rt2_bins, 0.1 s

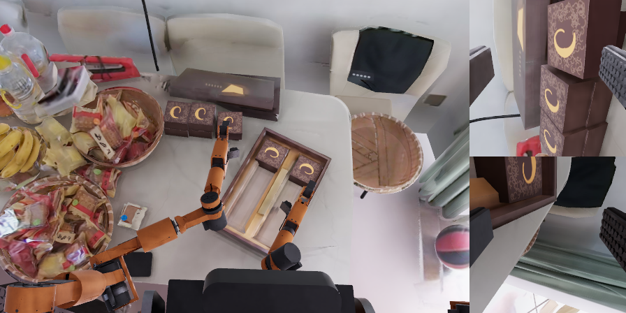R 474 -189 124, 81 -41 -42, 37 -21 91, 71. L 654 70 157, 89 -10 -45, -46 -1 -89, 71. Camera -38 48 1364, 45 0 -89, 2 -100 2

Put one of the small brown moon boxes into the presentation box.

0 128 128 128 128 128 128 0 129 127 127 128 127 128 0
